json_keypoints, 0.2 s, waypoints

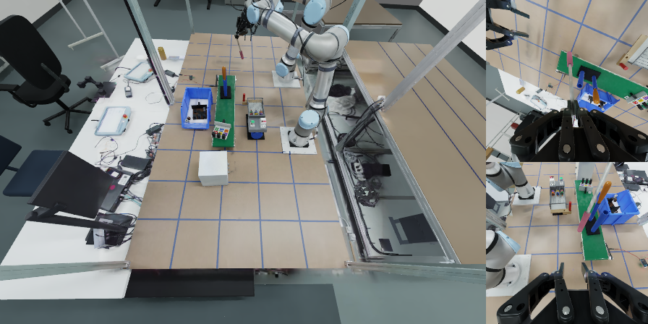R 395 -345 352, 2 47 -88, 100 -3 0, 40. L 479 -139 462, 47 -9 -88, -33 91 -27, 11. Camera 461 1142 1032, -4 -49 -87, -100 0 5
{"right": {"points": [393.2, -400.7, 458.3, 365.0, -343.9, 352.1, 425.1, -345.8, 352.1]}, "left": {"points": [422.0, -128.6, 566.8, 473.7, -125.4, 457.5, 483.8, -153.0, 465.7]}}

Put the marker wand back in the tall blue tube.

{"right": {"points": [393.3, -400.5, 458.3, 365.1, -343.9, 352.0, 424.9, -345.7, 352.1]}, "left": {"points": [471.6, -118.7, 557.9, 547.9, -107.4, 465.5, 550.2, -127.2, 467.2]}}
